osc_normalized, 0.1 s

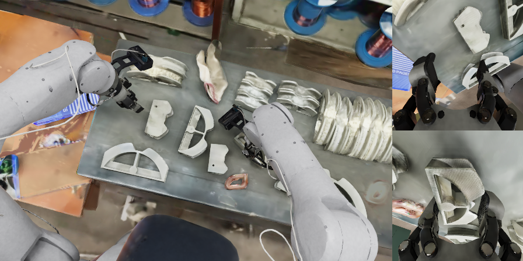R 461 -92 142, 0 -3 -100, 90 -43 1, 69. L 432 281 252, 11 -23 -97, -43 -89 16, 67. Camera 200 -4 1213, 22 9 -97, 37 -93 0

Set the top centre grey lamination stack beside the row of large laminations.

[-0.001, -0.001, 0.050, 0.000, 0.000, 0.000, 0.52, 0.000, 0.000, 0.000, 0.000, 0.000, 0.000, -0.13]
